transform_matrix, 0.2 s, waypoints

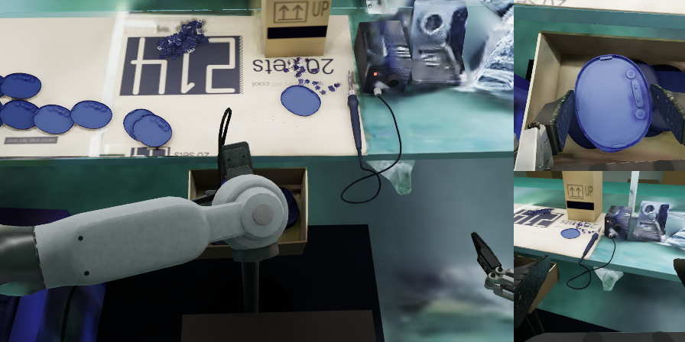R 422 -327 199, 94 26 -23, 27 -96 0, 100. L 587 36 -3, 53 8 -84, 16 -99 1, 64. Camera 110 10 845, 53 -1 -85, -2 -100 0
right matrix: 0.222 0.266 0.938 0.422 0.063 -0.964 0.258 -0.327 0.973 0.002 -0.231 0.199; gripper: 0.100
left matrix: 0.832 0.161 0.530 0.587 0.138 -0.987 0.082 0.036 0.536 0.005 -0.844 -0.003; gripper: 0.064

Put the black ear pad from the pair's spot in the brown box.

left matrix: 0.831 0.162 0.533 0.581 0.140 -0.987 0.082 0.038 0.539 0.006 -0.842 -0.008; gripper: 0.045
